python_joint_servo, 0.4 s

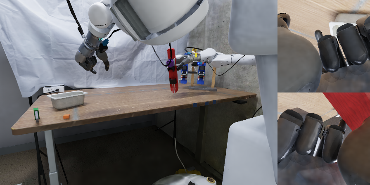R joints -44 -40 -17 -88 3 37 46, 448 -55 191, -35 61 -72, -86 -51 -1, 49, tips -75 -136 221, -74 -198 222, -31 -144 124, -10 -148 122, 4 -150 111. L joints 96 34 -30 -149 22 53 -34, 384 399 189, 31 -46 -83, 52 82 -26, 47, tips -56 134 228, -55 192 229, -23 143 133, -3 147 129, 11 154 117. Camera -321 512 228, 90 -39 -20, -40 -92 0
right.servo_j([-0.773, -0.705, -0.296, -1.529, 0.055, 0.646, 0.808])
right.gripper.move(0.049)
right.move_thumb(-0.075, -0.136, 0.221)
right.move_index(-0.074, -0.198, 0.222)
right.move_middle(-0.031, -0.144, 0.124)
right.move_ring(-0.010, -0.148, 0.122)
right.move_little(0.004, -0.150, 0.111)
left.servo_j([1.673, 0.592, -0.526, -2.596, 0.377, 0.920, -0.595])
left.gripper.move(0.047)
left.move_thumb(-0.056, 0.134, 0.228)
left.move_index(-0.055, 0.192, 0.229)
left.move_middle(-0.023, 0.143, 0.133)
left.move_ring(-0.003, 0.147, 0.129)
left.move_little(0.011, 0.154, 0.117)

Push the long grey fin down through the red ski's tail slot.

right.servo_j([-0.715, -0.724, -0.325, -1.531, 0.008, 0.708, 0.856])
right.gripper.move(0.004)
left.servo_j([1.720, 0.615, -0.555, -2.584, 0.452, 0.985, -0.594])
